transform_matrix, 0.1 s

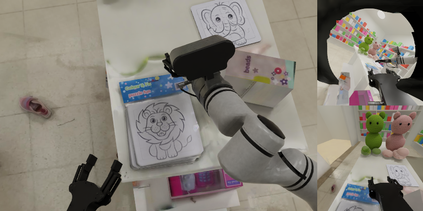R 518 -94 65, 76 12 -64, 19 -98 5, 62. L 307 100 88, 85 -52 -11, -38 -73 56, 62. Camera 197 13 749, 30 -5 -95, -17 -99 0
right matrix: 0.623 0.191 0.758 0.518 0.160 -0.980 0.116 -0.094 0.765 0.049 -0.642 0.065; gripper: 0.062
left matrix: 0.371 -0.382 0.846 0.307 0.436 -0.733 -0.522 0.100 0.820 0.562 -0.106 0.088; gripper: 0.062

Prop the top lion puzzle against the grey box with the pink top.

right matrix: 0.656 0.149 0.739 0.516 0.098 -0.989 0.113 -0.092 0.748 -0.001 -0.664 0.058
left matrix: 0.394 -0.367 0.843 0.290 0.472 -0.706 -0.528 0.092 0.789 0.606 -0.105 0.080
